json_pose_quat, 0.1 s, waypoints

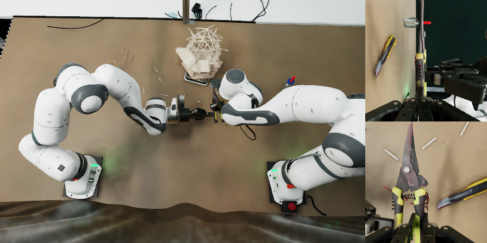R 303 -188 132, 0 -1 -100, 20 -98 0, 16. L 282 -137 124, 4 -100 0, 1 0 100, 0. Camera -149 -15 1273, 32 2 -95, 3 -100 -1
{"right": {"position": [0.303, -0.188, 0.132], "rotation": [0.002, 0.995, 0.103, 0.000], "gripper": 0.016}, "left": {"position": [0.282, -0.137, 0.124], "rotation": [0.707, 0.707, 0.018, 0.009], "gripper": 0.000}}

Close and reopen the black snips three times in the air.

{"right": {"position": [0.302, -0.187, 0.133], "rotation": [0.001, 0.995, 0.102, -0.001], "gripper": 0.000}, "left": {"position": [0.286, -0.119, 0.124], "rotation": [0.709, 0.705, 0.018, 0.011]}}
